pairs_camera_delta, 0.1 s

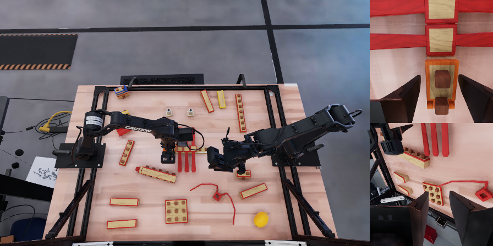R 112 178 858, -61 48 63, 79 36 49, 25. L -74 121 1033, -1 40 91, -1 91 -40, 49. Camera 1024, 0 -42 -91

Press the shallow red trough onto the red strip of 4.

R: position x=+0 y=+0 z=+0 grip=+1 | L: position x=-13 y=-20 z=-29 rotation rx=-0.1 ry=-0.7 rz=-1.6 grip=+1
